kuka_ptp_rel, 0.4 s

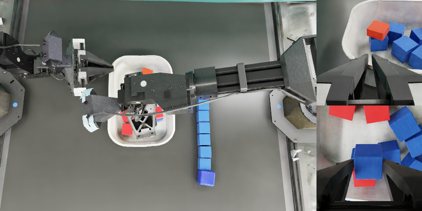R joints 3 30 -15 0 76 -9, -28 17 88, 1 -3 -100, 98 22 0, 29. L joints 27 15 69 22 -70 -3, 97 118 75, 10 -97 -24, -99 -11 1, 0. Camera -137 -4 677, 21 -3 -98, 1 -100 4

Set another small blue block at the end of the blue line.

R: PTP_REL {A1 -3.91, A2 -16.19, A3 23.44, A4 -0.14, A5 -7.36, A6 -38.95}
R: GRIP(17.6)
L: PTP_REL {A1 -0.09, A2 0.01, A3 -0.02, A4 -0.09, A5 0.01, A6 0.01}
